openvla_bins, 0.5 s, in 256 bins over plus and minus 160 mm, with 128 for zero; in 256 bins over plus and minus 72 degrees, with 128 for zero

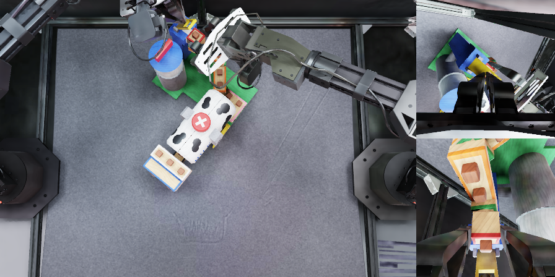R -25 -231 735, -51 -28 81, -61 79 -11, 31. L -55 -258 686, 47 22 85, 88 -21 -43, 0. Camera 844, 0 -12 -99

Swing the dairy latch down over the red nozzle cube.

127 130 128 128 128 128 0 132 133 139 128 128 128 0
